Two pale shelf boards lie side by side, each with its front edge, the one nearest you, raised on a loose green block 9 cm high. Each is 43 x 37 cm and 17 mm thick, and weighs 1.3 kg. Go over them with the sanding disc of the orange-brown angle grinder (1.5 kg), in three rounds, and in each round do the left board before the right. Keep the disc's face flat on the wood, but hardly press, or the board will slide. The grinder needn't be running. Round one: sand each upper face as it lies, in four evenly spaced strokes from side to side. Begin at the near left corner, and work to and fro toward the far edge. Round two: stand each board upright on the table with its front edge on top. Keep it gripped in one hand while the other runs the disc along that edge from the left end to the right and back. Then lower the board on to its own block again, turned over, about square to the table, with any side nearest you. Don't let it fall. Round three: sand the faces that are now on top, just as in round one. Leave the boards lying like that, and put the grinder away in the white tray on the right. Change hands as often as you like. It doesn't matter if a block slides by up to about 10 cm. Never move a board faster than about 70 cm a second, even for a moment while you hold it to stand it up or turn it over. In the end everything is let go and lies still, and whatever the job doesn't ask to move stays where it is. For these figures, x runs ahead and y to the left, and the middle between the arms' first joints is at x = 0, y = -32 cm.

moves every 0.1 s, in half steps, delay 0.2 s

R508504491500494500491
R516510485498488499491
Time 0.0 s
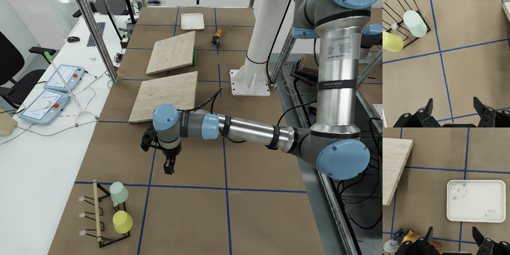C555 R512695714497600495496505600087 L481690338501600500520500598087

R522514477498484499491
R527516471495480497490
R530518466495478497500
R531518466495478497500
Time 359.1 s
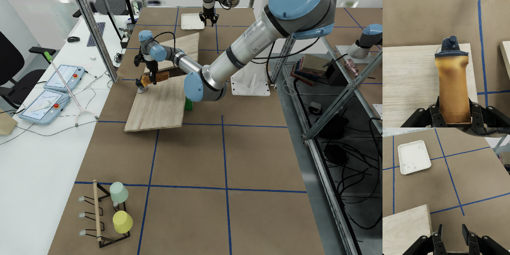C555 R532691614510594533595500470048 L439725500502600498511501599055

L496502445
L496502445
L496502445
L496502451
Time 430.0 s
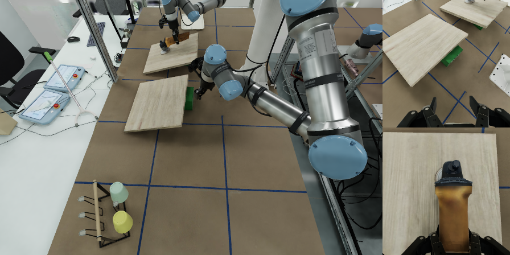C555 R473717605518598499504500600055 L515681427493595531575484564074

R505502553
R505500553
R506500555
R506500555
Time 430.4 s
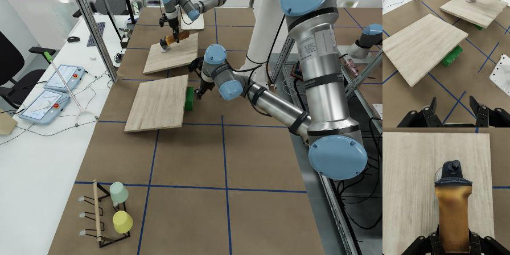C555 R473717611518598500504500600055 L515681427493595531575484564074

R506502546
R506502546
R506502546
R504502549
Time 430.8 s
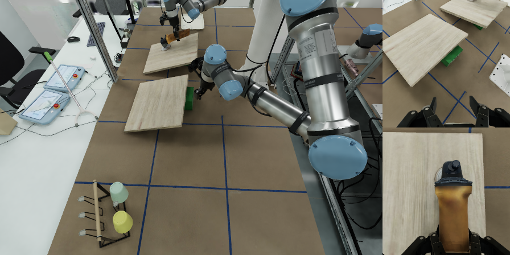C555 R473717616518598500504500600055 L515681427493595531575484564074

R505500551
R505500553
R505500553
R506500555
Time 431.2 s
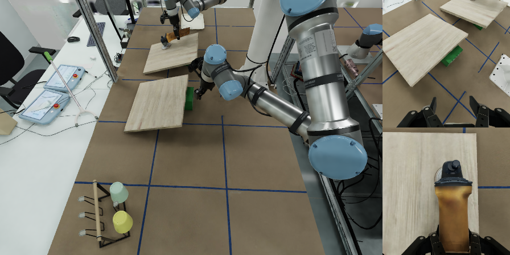C555 R474717622518598500504500600055 L515681427493595531575484564074

R506502555
R506502546
R493504533
R482508522
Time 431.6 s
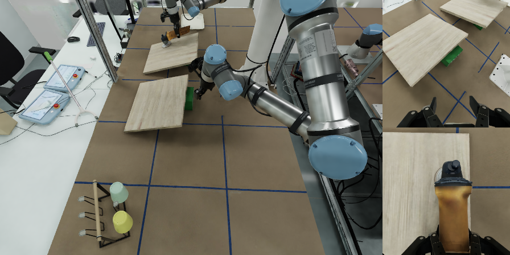C555 R474717628518598500504500600055 L515681427493595531575484564074

R469510516
R462514511
R456514507
R456514505
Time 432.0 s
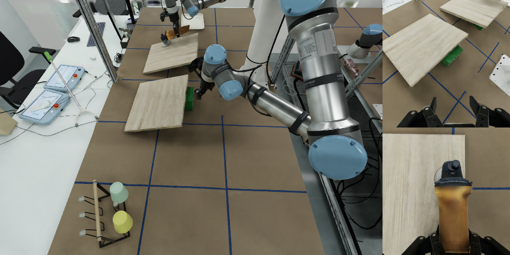C555 R472718630518598500504500600055 L515681427493595531575484564074

R462512505
R462512505
R462512505
R457514504
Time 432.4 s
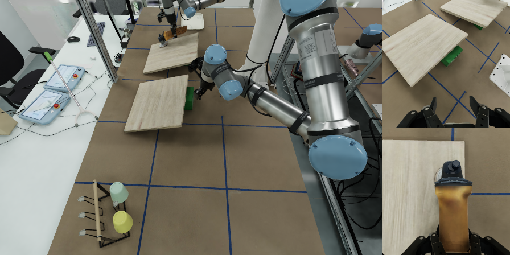C555 R466720631518598500504500600055 L515681427493595531575484564074

R456514505
R456514505
R454514506
R462512505
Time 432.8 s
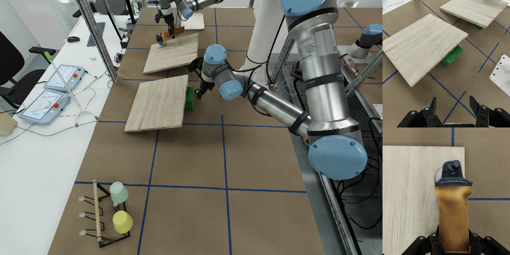C555 R461721631518598500504500600055 L515681427493595531575484564074

R461512503
R461512503
R457512504
R456514505
